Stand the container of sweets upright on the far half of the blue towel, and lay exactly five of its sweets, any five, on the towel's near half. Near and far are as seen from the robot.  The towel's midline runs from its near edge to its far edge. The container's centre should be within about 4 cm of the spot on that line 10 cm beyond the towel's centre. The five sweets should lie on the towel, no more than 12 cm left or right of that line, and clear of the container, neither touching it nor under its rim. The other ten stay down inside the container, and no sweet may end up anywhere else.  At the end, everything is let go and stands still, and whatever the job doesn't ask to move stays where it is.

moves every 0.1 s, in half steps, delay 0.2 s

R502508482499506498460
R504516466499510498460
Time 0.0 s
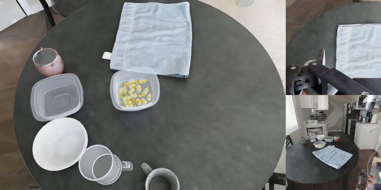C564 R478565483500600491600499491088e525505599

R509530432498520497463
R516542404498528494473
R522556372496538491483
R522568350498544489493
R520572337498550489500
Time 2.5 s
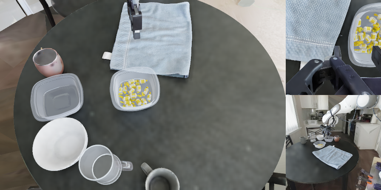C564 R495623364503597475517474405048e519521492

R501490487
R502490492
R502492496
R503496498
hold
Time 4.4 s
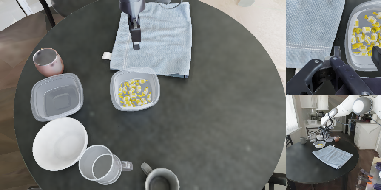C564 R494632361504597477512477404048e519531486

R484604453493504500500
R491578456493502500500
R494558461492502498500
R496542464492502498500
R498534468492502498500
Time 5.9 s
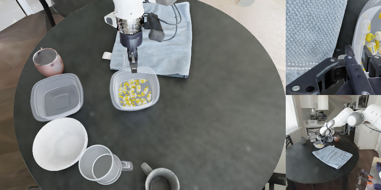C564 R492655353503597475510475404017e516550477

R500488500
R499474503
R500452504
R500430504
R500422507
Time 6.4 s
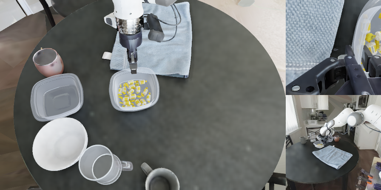C564 R492654352503596473510473404017e516549477

R500422514
R500442522507498500490
R499462527510500501490
R498478530510500501490
R497484528508500502490
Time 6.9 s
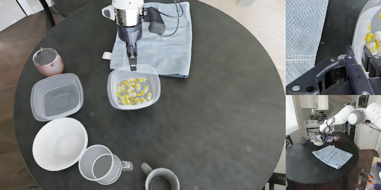C564 R492645349503595471510470405017e516546478

R497486528508500502490
R497486528508500502490
R497486525508500502490
R500486519506500501490
R503490512
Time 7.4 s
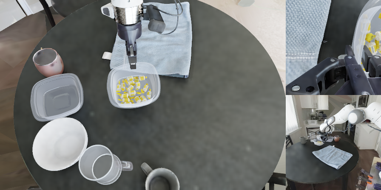C564 R492644351503596473510473404017e516545479

R504496507
R504502502
R502506499
R500504496
R497502495
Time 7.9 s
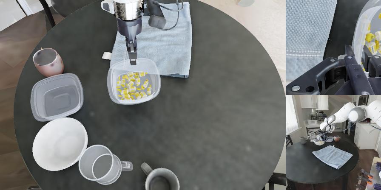C564 R492642353503597475510475404017e517542480

R497500492
R498502494
R498502494
R498502494
R498502494
R507500510498502501490
R512498526498504501490
R524494559498508501490
R534488590500510500490
R547482620500514500490
R554476642499516498490
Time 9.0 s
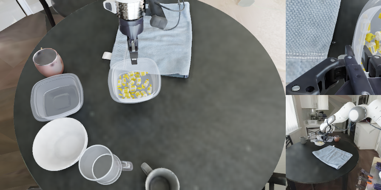C564 R494644357501597474508474404017e519537482

R556474657499516498490
R557472666501516497490
R557472668501516497490
R555472667501518497490
R553488659498518497490
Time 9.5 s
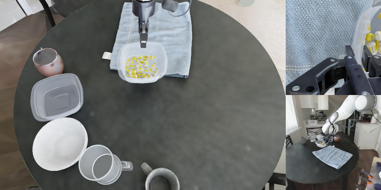C564 R503642378498597475499475403017e526521493

R550504651498518497490
R536532618497512499490
R524550585497506499490
R510550548
R502544522
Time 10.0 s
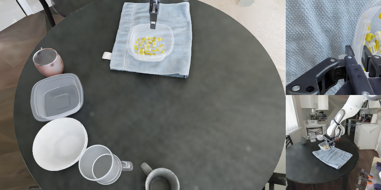C564 R511645401497597476491476403017e530511503

R499536503
R497532495
R497524492
R496516491
R498508489496498498527
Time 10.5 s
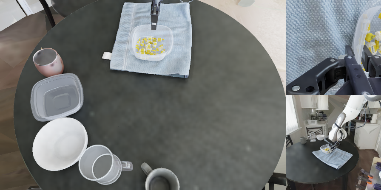C564 R512652405496597476490476404017e530512502

R498504489496498498527
R498502489496498498527
R500504488496498498518
R499504491497498499509
R500504493
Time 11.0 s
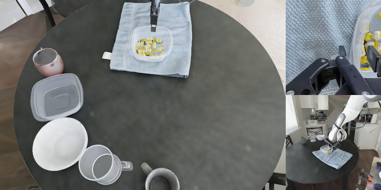C564 R512652405497597475489475404044e530512502

R500504496
R501504497
hold
hold
hold
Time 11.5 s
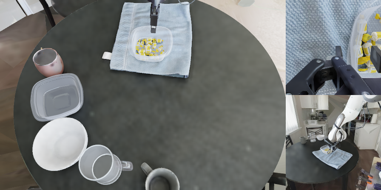C564 R512653404497597474490474404045e530513501

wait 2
R499480506
R500460512
R503432515
R505408523
R514414515512488500500
R520430506519478500500
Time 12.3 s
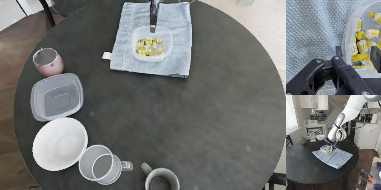C564 R511648402496596472491472405044e530511503

R524454482527468501500
R521474458531460504500
R516490440532454505500
R512502426533452507500
R507512426532454508500
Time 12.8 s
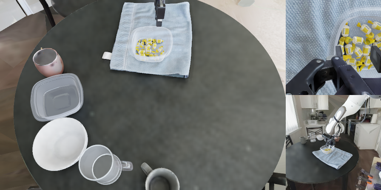C564 R517638397501599483510483402044e530510504

R505516427530458509500
R498516449522470507500
R492512469516482506500
R488508489512492507500
R486502500509496506500
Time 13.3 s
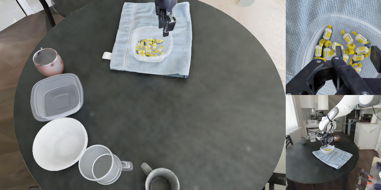C564 R520639386502600496532495406044e530519495

R487496506509498506500
R488494510508498505500
R491496508505500504500
R494498506
R498500504
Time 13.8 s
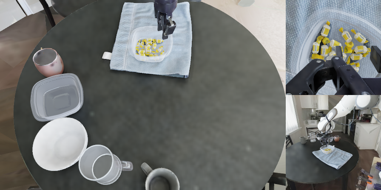C564 R519639385501600499535499406044e530521493

hold
hold
hold
hold
hold
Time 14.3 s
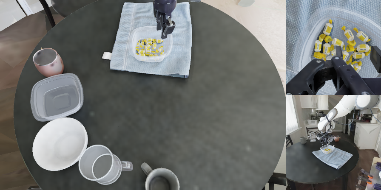C564 R519640385500600500534500406044e530521493

hold
R501518502500500500477
R501536502500500500477
R503568501500500500481
R501594497500500500491
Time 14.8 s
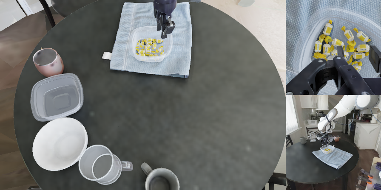C564 R519640386500600500534500406031e530522492

R500598493
R500590488
R501558483494500499500
R502530482492500498500
R504510481492500498500
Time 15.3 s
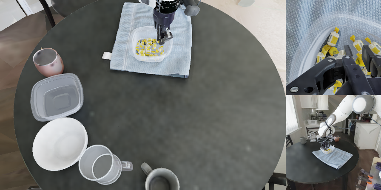C564 R519656388499600503534504406021e530527488

R504500483493500497500
R503500486493502497500
R503502486493502497500
R503514491495502496500
R501524494
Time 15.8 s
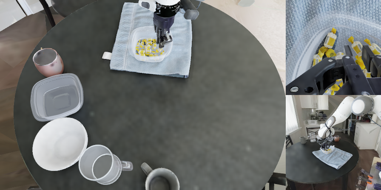C564 R519656386499600501534502406021e530529487

R502534499
R500538500
R501528497
R501518497
R499516498
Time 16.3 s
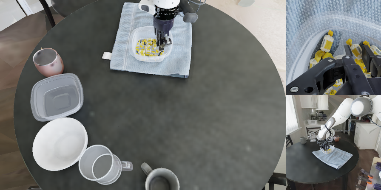C564 R519660386500600500533500406021e530531486

R498514501
R497514502
R497512502
R497510502
R495510503
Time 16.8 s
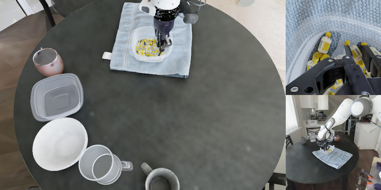C564 R520661385500600500533500406021e530531485

R496508505
R496508505
R498506504
hold
R505490497
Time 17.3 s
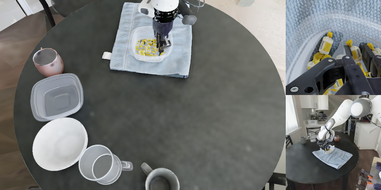C564 R518663386500600501534501406021e530532485

R505490497
R505490497
R505492497498498501479
R505492497498498501479
R504492500498500501482
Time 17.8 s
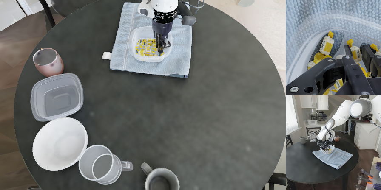C564 R519663386500600500534500406018e530533485

R503492501500500500486
R500478507500500500486
R499464513500500500486
R499444517
R497426525
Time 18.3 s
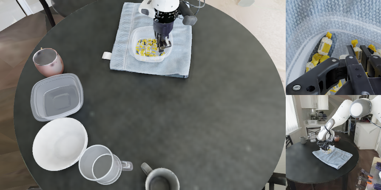C564 R519662385500600499534499406014e530531486

R496412531
R495402537506500501490
R495410537507500503490
R492420536507500503490
R491448534508500505490
